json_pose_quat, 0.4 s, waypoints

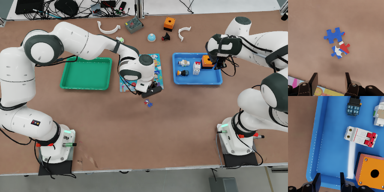R 370 -449 152, 0 0 -100, 99 14 0, 36. L 254 -11 39, -3 1 -100, -36 93 2, 50. Camera -233 9 1076, 41 0 -91, -4 -100 -1
{"right": {"position": [0.370, -0.449, 0.152], "rotation": [0.001, -0.656, -0.754, -0.001], "gripper": 0.036}, "left": {"position": [0.254, -0.011, 0.039], "rotation": [0.013, 0.184, -0.983, -0.008], "gripper": 0.050}}

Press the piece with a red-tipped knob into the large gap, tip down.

{"right": {"rotation": [0.002, -0.656, -0.755, -0.001]}, "left": {"position": [0.194, -0.030, 0.036], "rotation": [0.001, 0.280, -0.960, -0.001], "gripper": 0.049}}
